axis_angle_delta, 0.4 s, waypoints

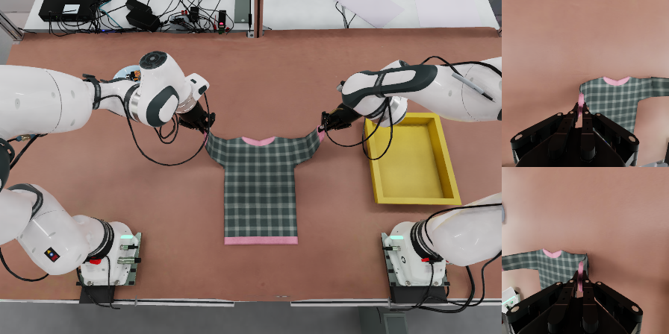R 399 -235 121, -2 46 -89, -1 -89 -46, 11. L 372 195 169, -1 -20 -98, 0 -98 20, 11. Camera -101 26 1038, 36 1 -93, 0 -100 -1

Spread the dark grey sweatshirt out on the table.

right position: -3.7 -0.4 0.4; rotation: 0.01 -0.76 0.65 1.4; gripper: 0.0
left position: -2.3 -5.1 1.9; rotation: 1.00 -0.05 0.05 9.6; gripper: 0.0
